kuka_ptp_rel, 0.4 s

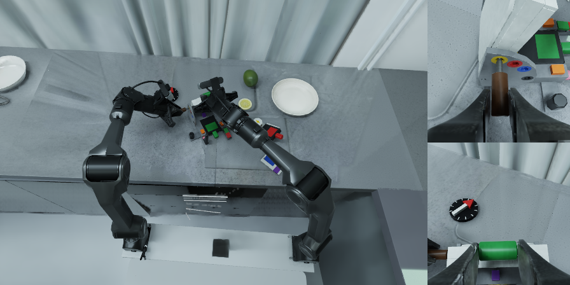R joints 48 111 -104 -27 32 32, 434 79 179, 74 42 -52, 50 -87 0, 32. L joints 5 101 -81 -49 62 84, 418 186 99, 34 -61 -71, -87 -49 1, 13. Camera -115 28 873, 47 2 -88, 6 -100 1

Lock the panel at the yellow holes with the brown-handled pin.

R: PTP_REL {A1 0.04, A2 -0.04, A3 0.00, A4 0.00, A5 0.25, A6 0.06}
R: GRIP(0.0)
L: PTP_REL {A1 -1.35, A2 0.82, A3 -1.32, A4 0.34, A5 -0.60, A6 -1.44}
L: GRIP(0.0)
